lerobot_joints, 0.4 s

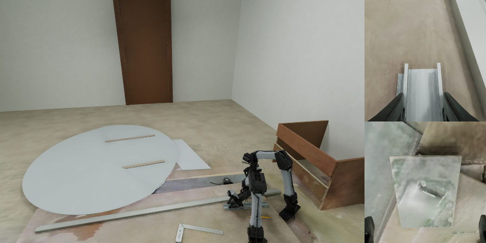R joints -4 112 84 -63 0 87, 358 -254 109, -2 0 -100, -100 0 2, 94. L joints -46 118 68 -54 -47 -110, 297 103 76, 40 64 -66, 85 -53 1, 35. Camera -350 1040 1242, 73 -55 -40, -60 -80 0
{"right_j1.pos": -3.6, "right_j2.pos": 111.6, "right_j3.pos": 83.7, "right_j4.pos": -62.9, "right_j5.pos": 0.3, "right_j6.pos": 86.6, "right_grip.pos": 95, "left_j1.pos": -45.7, "left_j2.pos": 118.5, "left_j3.pos": 67.7, "left_j4.pos": -54.0, "left_j5.pos": -46.8, "left_j6.pos": -110.4, "left_grip.pos": 36}

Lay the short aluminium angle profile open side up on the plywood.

{"right_j1.pos": -3.5, "right_j2.pos": 111.8, "right_j3.pos": 82.1, "right_j4.pos": -60.1, "right_j5.pos": -0.1, "right_j6.pos": 86.8, "right_grip.pos": 96, "left_j1.pos": -45.7, "left_j2.pos": 118.5, "left_j3.pos": 67.4, "left_j4.pos": -53.8, "left_j5.pos": -46.7, "left_j6.pos": -110.2, "left_grip.pos": 51}
